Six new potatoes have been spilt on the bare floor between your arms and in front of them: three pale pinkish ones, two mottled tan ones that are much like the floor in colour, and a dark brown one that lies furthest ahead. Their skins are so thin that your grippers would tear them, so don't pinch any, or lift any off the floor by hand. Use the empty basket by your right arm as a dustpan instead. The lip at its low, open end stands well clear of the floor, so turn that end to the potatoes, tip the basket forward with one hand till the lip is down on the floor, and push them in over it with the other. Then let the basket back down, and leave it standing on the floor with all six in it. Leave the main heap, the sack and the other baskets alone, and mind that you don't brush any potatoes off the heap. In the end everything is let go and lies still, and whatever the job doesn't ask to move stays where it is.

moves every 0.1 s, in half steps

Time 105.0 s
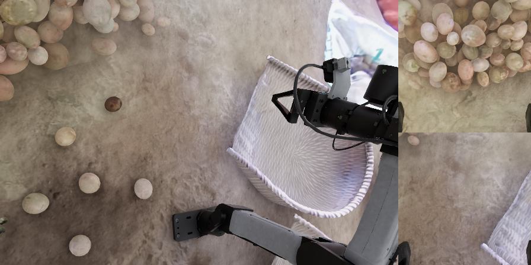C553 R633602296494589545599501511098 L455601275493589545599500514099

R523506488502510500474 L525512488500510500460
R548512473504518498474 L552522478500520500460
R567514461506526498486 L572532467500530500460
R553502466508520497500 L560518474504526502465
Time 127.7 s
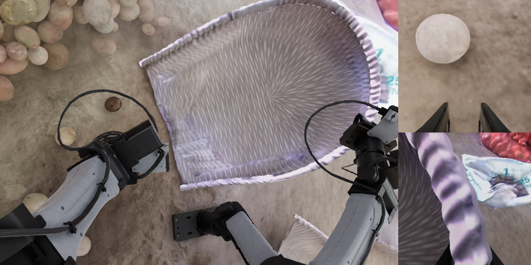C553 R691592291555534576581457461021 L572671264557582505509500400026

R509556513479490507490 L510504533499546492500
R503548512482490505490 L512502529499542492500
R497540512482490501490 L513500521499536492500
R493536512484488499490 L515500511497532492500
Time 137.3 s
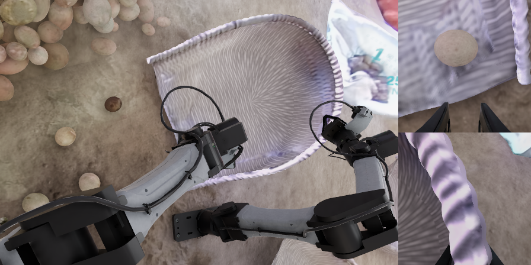C553 R718631302534562571593488466021 L605662264550586498502496400026

R476524496488488501490 L449442450507476482500
R468508492490488497490 L466420466514474473500
R461496489490490493490 L468420476516472471500
R453482487493490489490 L460436473514470475500
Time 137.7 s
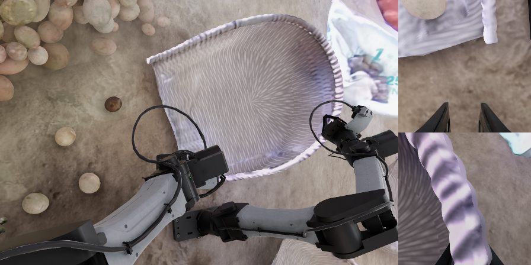C553 R717631302535561571593487466021 L594661253551586504512497401026

R447472484493490487490 L456448471514470477500
R449470482493490487490 L456452471513470479500
R455470483495492488490 L454452471512470479500
R459466479497494488490 L454450471512468479500
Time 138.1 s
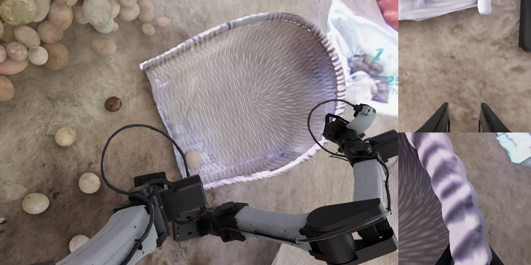C553 R712625301537559572593481468021 L584662244552585511523499403026

R459464481497496486490 L452454473512468479500
R459460483497494486490 L450458470512466479500
R459460483495496486490 L448462470509466481500
R461464483495496486490 L446464470509466481500
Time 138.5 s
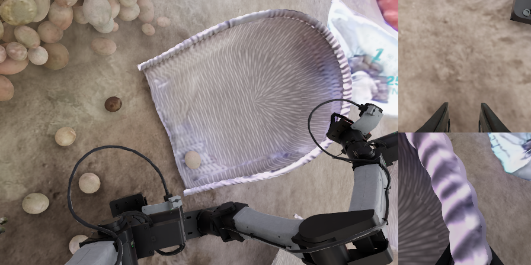C553 R708618299540555573591476468021 L573663235551584520535501406026

R461464481495496486490 L446464470509466481500
R461464479497496486490 L442468470509466483500
R463464479497496486490 L442472470509464483500
R463468479495498486490 L440474472507464482500
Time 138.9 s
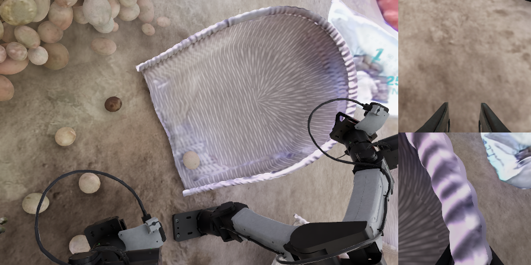C553 R705612298543551574590471467021 L563663226551582527545502411026

R465470480495498486490 L436478471507462484500
R467474480497498488490 L432480473507462486500
R469480482497498488490 L428486471507462488500
R471482482497498488490 L422490472507460490500
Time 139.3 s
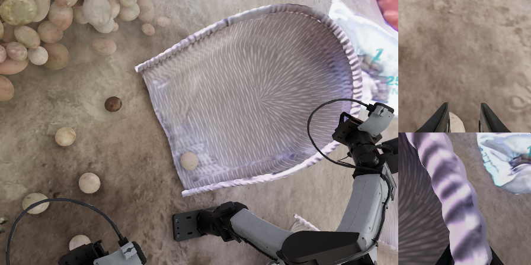C553 R701607297546548575588467467021 L553663216550580534555501416026

R471484484495498490490 L420492474507460490500
R471486484495498490490 L417492476507458490500
R471486484495498490490 L415494478507458490500
R471488482495498490490 L415496482509458491500
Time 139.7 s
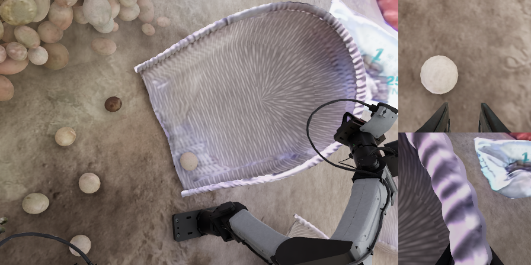C553 R698603296548545576587464466021 L543664206546579540564501424026

R469486482495498488490 L436518502509464493500
R469488482495498488490 L458538521509472493500
R471492484495498490490 L476548534508478495500
R471492482495498490490 L496536534507486492500
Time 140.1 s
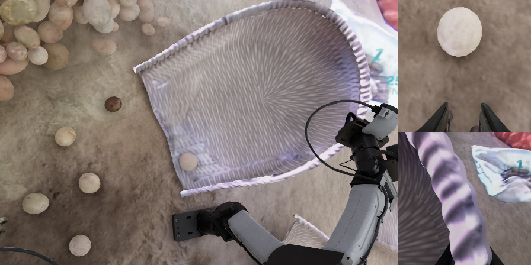C553 R695599294549541577586461466021 L535672205540579546572504430026

R473494482495500490490 L516518527505490486500
R475496484493500489490 L524508528505494486500
R477500484493500491490 L522504526505496488500
R483504487493500491490 L520498527507498490500
